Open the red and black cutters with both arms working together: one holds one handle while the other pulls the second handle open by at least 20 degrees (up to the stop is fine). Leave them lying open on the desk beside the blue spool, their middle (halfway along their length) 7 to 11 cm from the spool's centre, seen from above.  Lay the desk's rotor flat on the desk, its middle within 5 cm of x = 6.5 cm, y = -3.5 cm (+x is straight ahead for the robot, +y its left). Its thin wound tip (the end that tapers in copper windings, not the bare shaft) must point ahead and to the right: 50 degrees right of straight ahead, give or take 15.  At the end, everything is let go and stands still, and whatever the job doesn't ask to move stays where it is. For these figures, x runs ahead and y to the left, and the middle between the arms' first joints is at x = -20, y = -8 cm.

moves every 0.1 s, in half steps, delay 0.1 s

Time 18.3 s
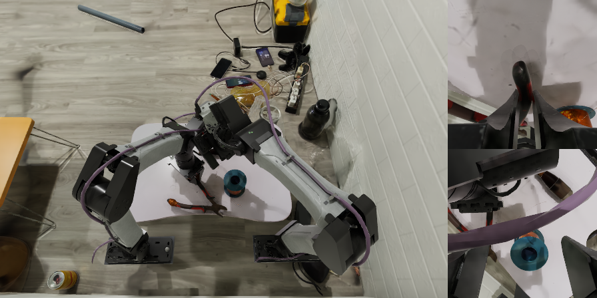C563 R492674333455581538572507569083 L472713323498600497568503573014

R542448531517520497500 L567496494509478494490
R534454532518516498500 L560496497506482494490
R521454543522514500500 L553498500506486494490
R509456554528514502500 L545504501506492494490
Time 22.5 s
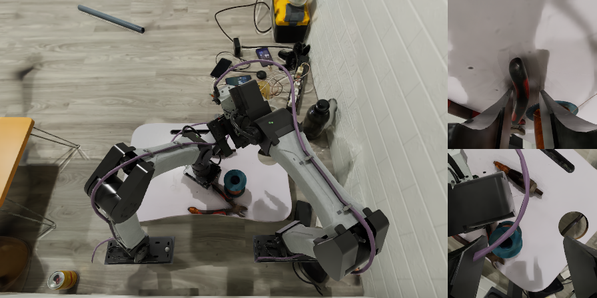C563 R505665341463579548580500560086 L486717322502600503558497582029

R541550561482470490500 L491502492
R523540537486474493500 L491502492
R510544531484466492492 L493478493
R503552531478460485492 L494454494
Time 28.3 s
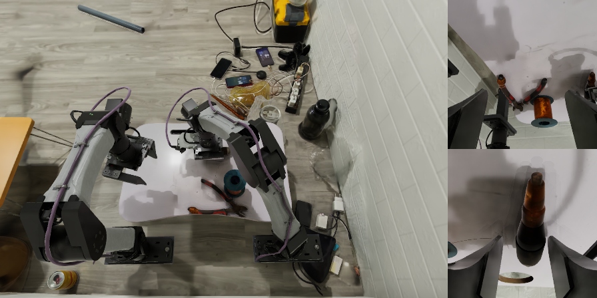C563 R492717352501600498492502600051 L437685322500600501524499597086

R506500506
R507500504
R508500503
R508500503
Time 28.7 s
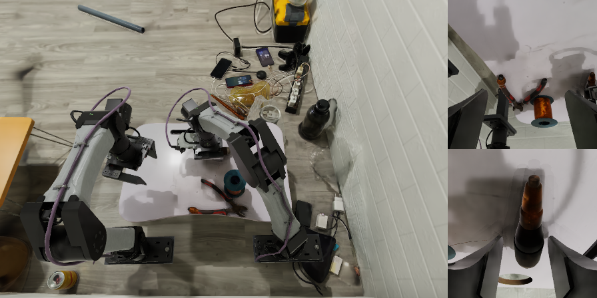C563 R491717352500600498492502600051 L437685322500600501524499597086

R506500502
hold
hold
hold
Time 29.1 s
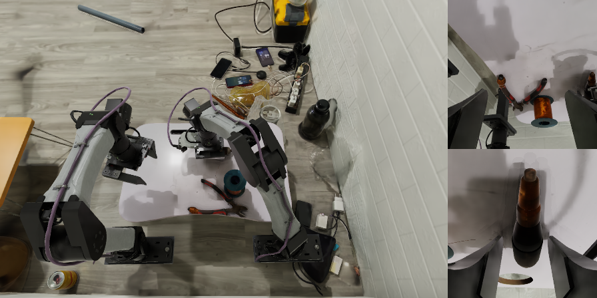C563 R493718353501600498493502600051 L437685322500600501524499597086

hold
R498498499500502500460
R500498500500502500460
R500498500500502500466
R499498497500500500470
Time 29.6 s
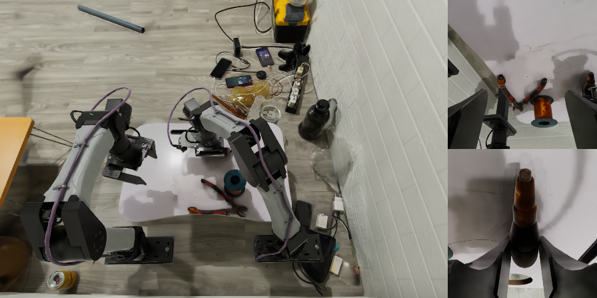C563 R492718353500600499493501600031 L437685322500600501524499597086

R499498497500500500470
R499498497500500500470
R499480497500504500490
R498464496500506500490
R493458493500522500490
R488454489500538500490
R482454490502548501490
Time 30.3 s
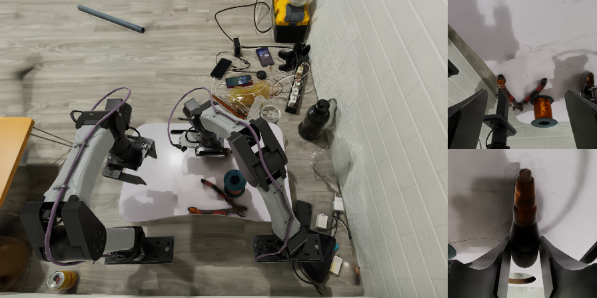C563 R493717352501600498497502600031 L437685322500600501524499597086

R481460489502554501490
R481468485500556500490
R479474481498558499490
R476478482498558499490
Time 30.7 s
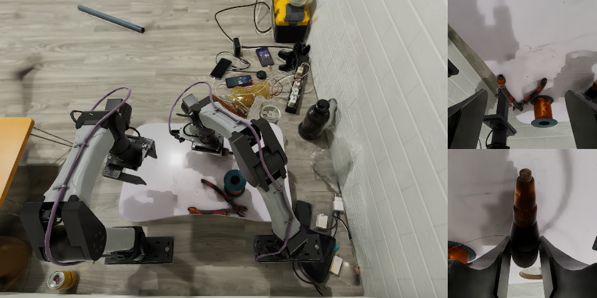C563 R491714352500600499522501598031 L437685322500600501524499597086

R475482480497558498490
R476488479496558499490
R478490478496558499490
R477490477496558499490
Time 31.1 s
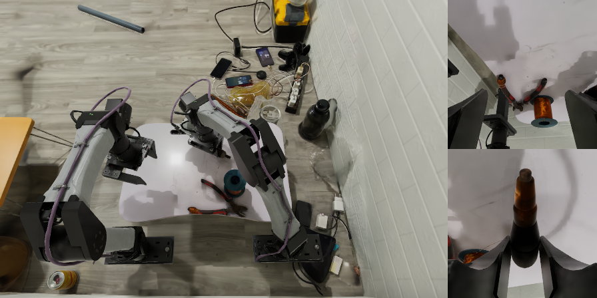C563 R489712350499600500547501588031 L437685322500600501524499597086

R474490478497558498490
R473490479497558498490
R473490479497558498490
R475490480496558499490
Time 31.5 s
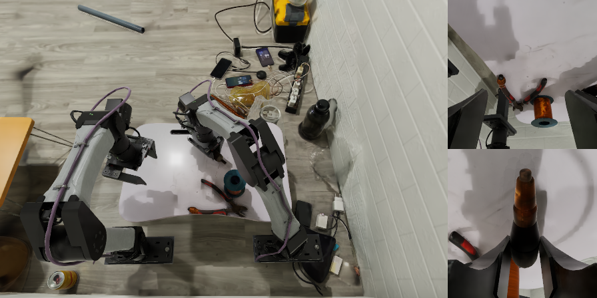C563 R486712348499600500569501572031 L437685322500600501524499597086

R475490480497558498490
R473488482497558498490
R473488479497558498490
R472490481497558498490
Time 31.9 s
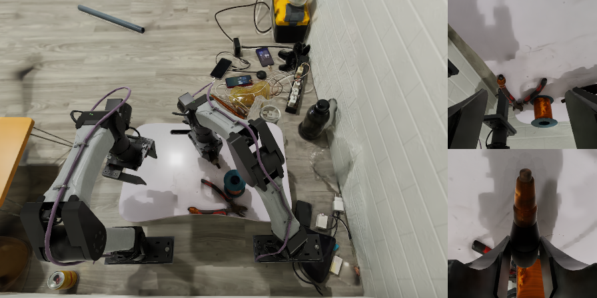C563 R484712346499600500586501551031 L437685322500600501524499597086

R473490479498558499490
R475490480498558499490
R476490479498558499490
R476490479497558501490
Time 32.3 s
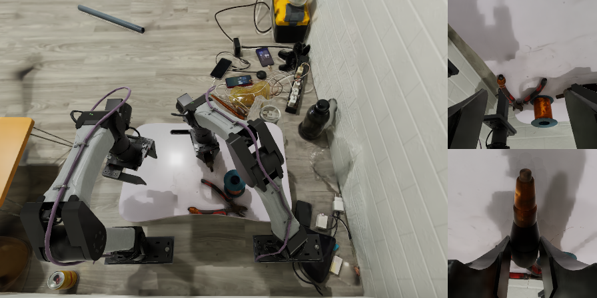C563 R481712345499600500597501525031 L437685322500600501524499597086

R477490477497558501490
R476486479498558499490
R475484480500558500490
R472480481502556501490
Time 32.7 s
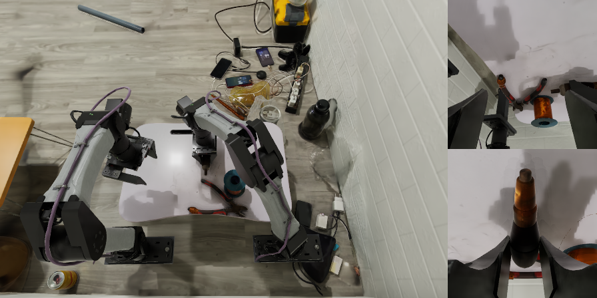C563 R479714343500600499600500498031 L437685322500600501524499597086

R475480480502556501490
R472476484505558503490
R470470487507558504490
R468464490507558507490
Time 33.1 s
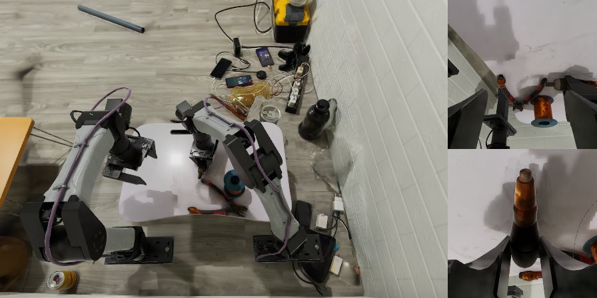C563 R478716339503600496596496472031 L437685322500600501524499597086

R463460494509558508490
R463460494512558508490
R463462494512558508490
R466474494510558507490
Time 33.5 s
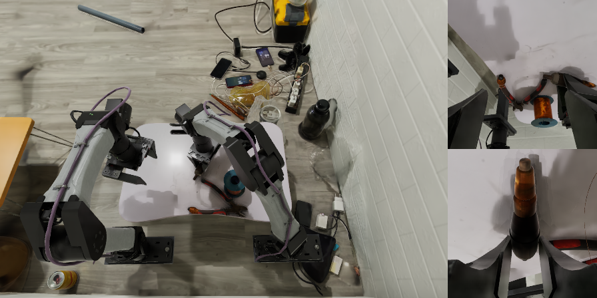C563 R475715337503600497585496448030 L437685322500600501524499597086

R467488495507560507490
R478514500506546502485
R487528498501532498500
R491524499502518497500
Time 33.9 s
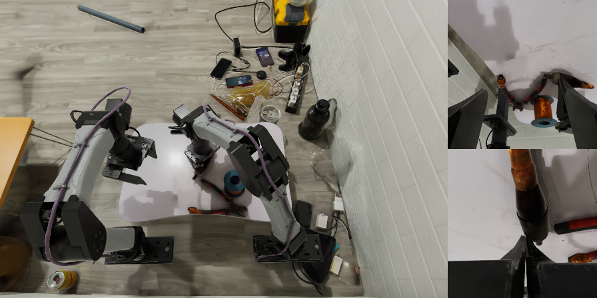C563 R472712336498600499571501430000 L437685322500600501524499597086

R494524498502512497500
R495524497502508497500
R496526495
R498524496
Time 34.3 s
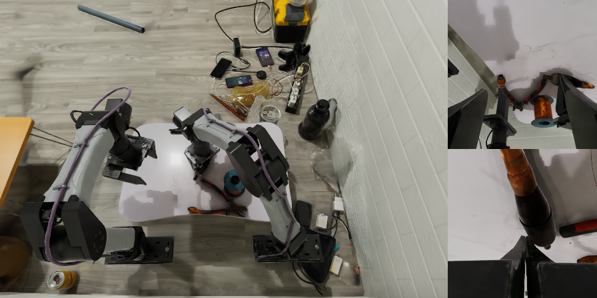C563 R471714337497600500566502425000 L437685322500600501524499597086

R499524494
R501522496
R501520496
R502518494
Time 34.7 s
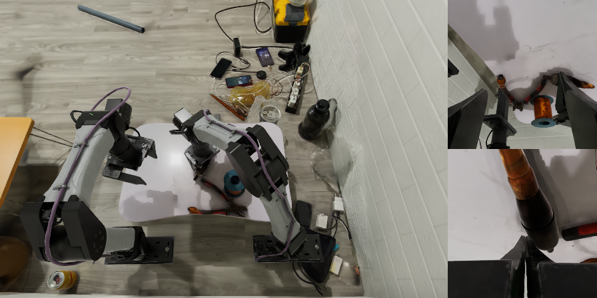C563 R470715337496600501565503424000 L437685322500600501524499597086

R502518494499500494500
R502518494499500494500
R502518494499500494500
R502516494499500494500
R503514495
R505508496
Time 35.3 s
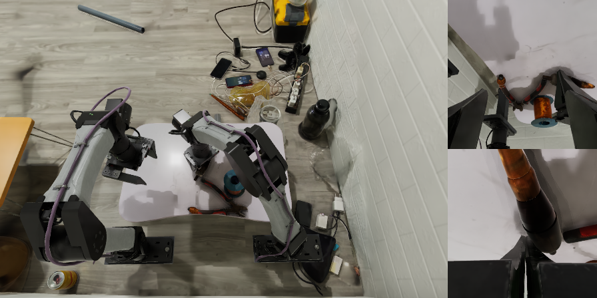C563 R470717336497600501565503424000 L437685322500600501524499597086

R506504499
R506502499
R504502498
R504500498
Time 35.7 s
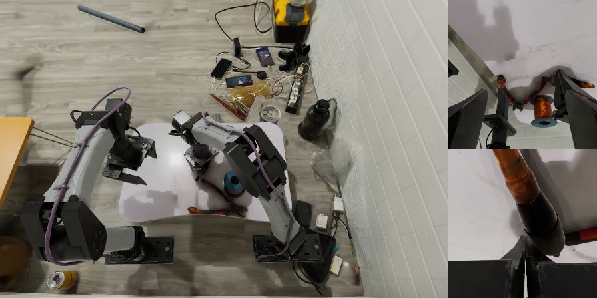C563 R470717336498600501565502424000 L437685322500600501524499597086

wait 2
R503486499
R503472499
R501450498
R501428498
R507414507500486500520
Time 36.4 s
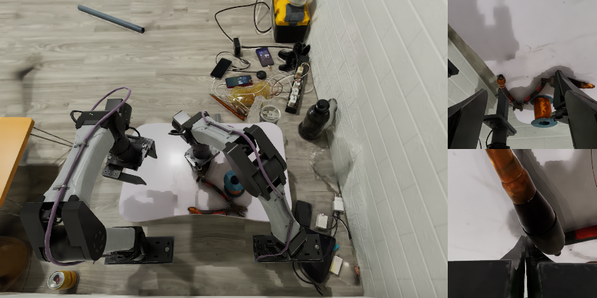C563 R471717335500600500565500424000 L437685322500600501524499597086

R514408515502470504520
R522422517503460507537
R528436516503458507523
R528446516503462507513
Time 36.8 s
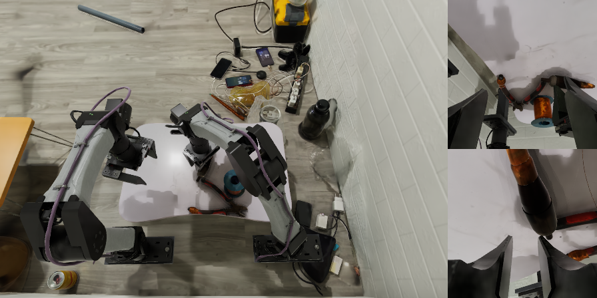C563 R473710336502600498573497432035 L437685322500600501524499597086

R518448517504468508500
R512450518506470509515
R511454519508470510515
R513458521508470510508
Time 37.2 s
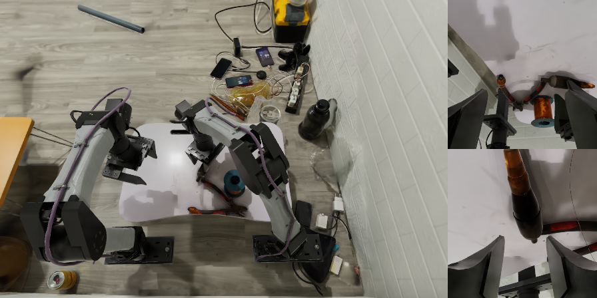C563 R476710337503600497581496441047 L437685322500600501524499597086

R512460522508470510500
R505460521508478510500
R500460517508484510500
R496460517508490510500
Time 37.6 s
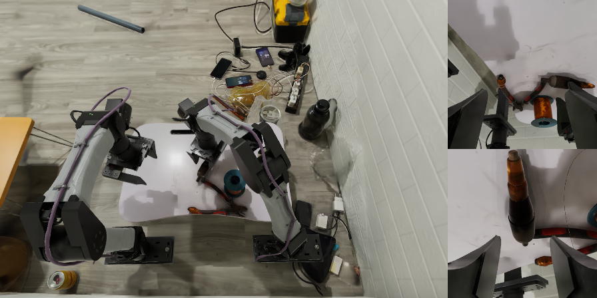C563 R479709337503600496587496451056 L437685322500600501524499597086

R493460517508494510500
R493460517508496510500
R493460517508496510500
R493462514507496507500
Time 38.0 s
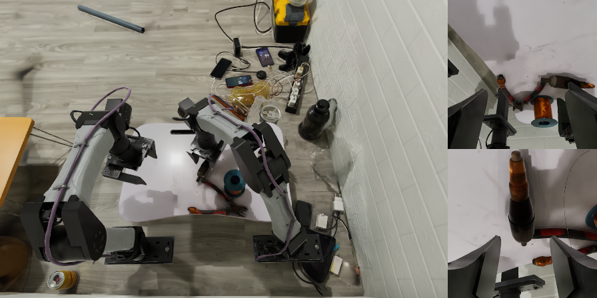C563 R479709338502600497589497454056 L437685322500600501524499597086

R494466508506498506500
R496474502504498505500
R498484499
R498494499
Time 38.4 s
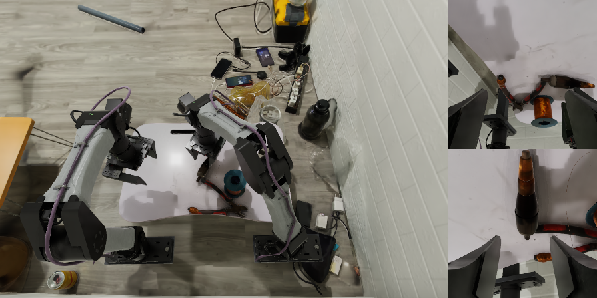C563 R478705340499600500589500455056 L437685322500600501524499597086

hold
R498504499
R497504501
R497504501
R497504501
R497504501
R499504502
R499504502
R499504502
R499504502
R500504500
R500504500
R500504500
R500504500
R498514496
R497526491500498500500
R495542487
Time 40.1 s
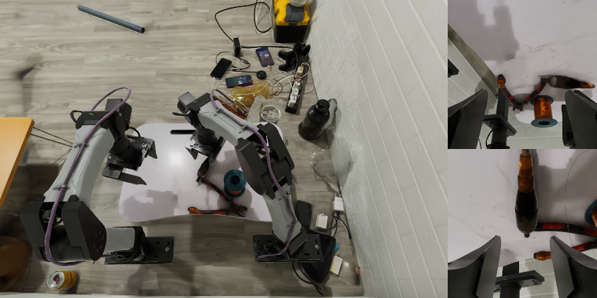C563 R478704340499600500590501456056 L437685322500600501524499597086

R495554482
R496544488500496500500
R493542493
R491540496
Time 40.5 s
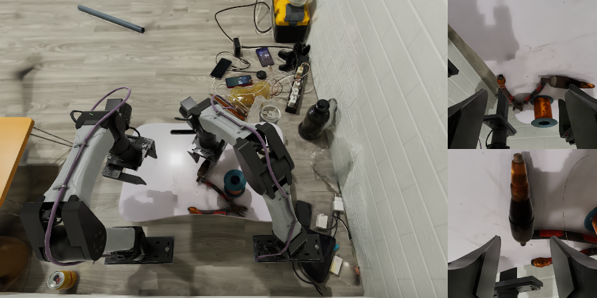C563 R479709339500600500590500456056 L437685322500600501524499597086

R493546493
R494544491
R494544491498498499494
R496546488497498498494
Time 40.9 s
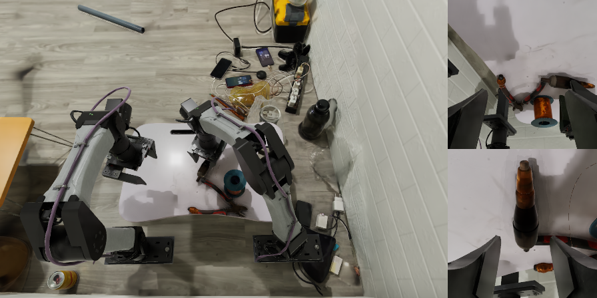C563 R479711339498600501590502456055 L437685322500600501524499597086

R497550486
R497552486
R497548486
R497540486
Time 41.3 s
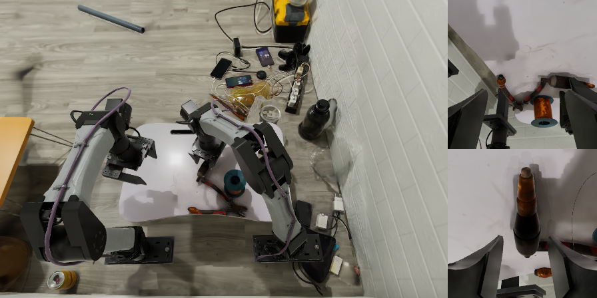C563 R479713340498600502590502456050 L437685322500600501524499597086

R497536486
R498532484
R498532484
R500532483
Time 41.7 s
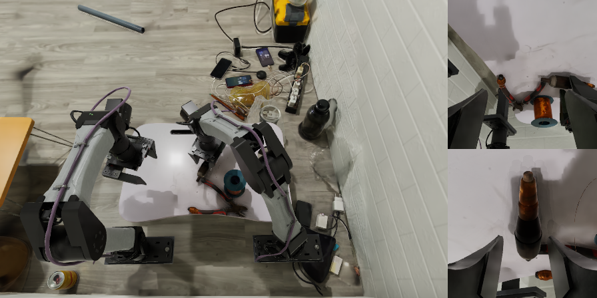C563 R478714340498600502590503456050 L437685322500600501524499597086

R500528486
R498516492
R497506498
hold
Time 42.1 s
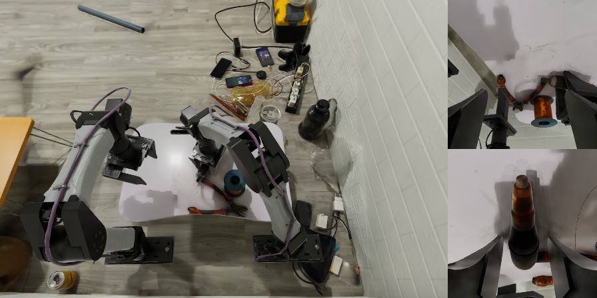C563 R479718338500600500590500457050 L437685322500600501524499597086

hold
hold
hold
R501498498500500500460
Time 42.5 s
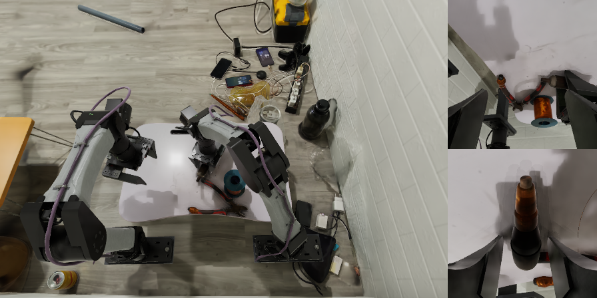C563 R478718338499600500590501457050 L437685322500600501524499597086

R501498498500500500460
R501498498500500500467
R500498500500500500471
R501498498500500500470
